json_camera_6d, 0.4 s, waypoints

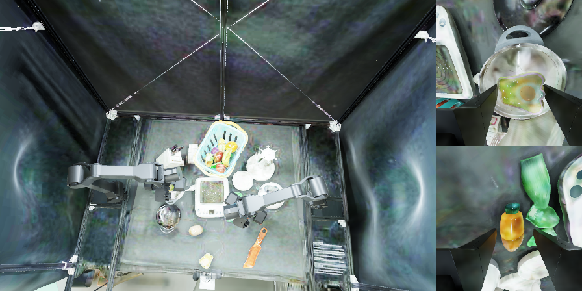R 117 284 1284, -4 20 98, -86 -51 7, 51. L -218 190 1284, 19 36 91, -98 0 21, 59. Camera 1331, -1 -38 -93
{"right": {"position": [0.117, 0.284, 1.284], "rotation": [-0.513, 0.838, -0.189, -0.858, -0.509, 0.071], "gripper": 0.051}, "left": {"position": [-0.218, 0.190, 1.284], "rotation": [-0.075, 0.933, -0.352, -0.978, 0.000, 0.208], "gripper": 0.059}}

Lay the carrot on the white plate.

{"right": {"position": [0.118, 0.288, 1.297], "rotation": [-0.506, 0.842, -0.186, -0.862, -0.502, 0.071], "gripper": 0.050}, "left": {"position": [-0.214, 0.200, 1.311], "rotation": [-0.075, 0.933, -0.352, -0.979, -0.001, 0.206], "gripper": 0.046}}
